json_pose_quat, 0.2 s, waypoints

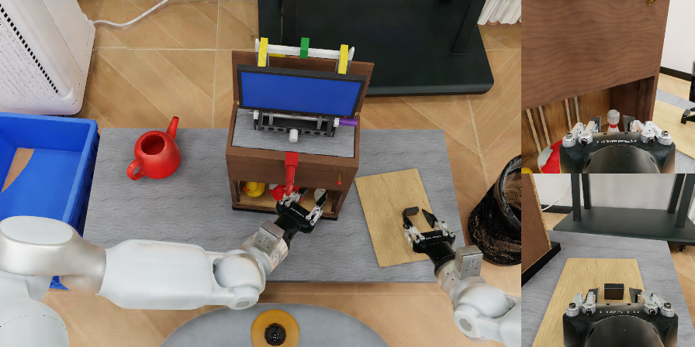R 466 -333 203, 85 14 -51, 17 -99 1, 46. L 497 -102 277, 76 -56 -34, -60 -80 0, 35. Camera 84 27 1233, 43 0 -90, 0 -100 0
{"right": {"position": [0.466, -0.333, 0.203], "rotation": [0.038, -0.866, -0.077, -0.493], "gripper": 0.046}, "left": {"position": [0.497, -0.102, 0.277], "rotation": [0.180, 0.777, -0.257, 0.546], "gripper": 0.035}}

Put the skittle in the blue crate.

{"right": {"position": [0.458, -0.333, 0.205], "rotation": [0.038, -0.866, -0.076, -0.492], "gripper": 0.047}, "left": {"position": [0.504, -0.109, 0.273], "rotation": [0.180, 0.777, -0.258, 0.545], "gripper": 0.036}}
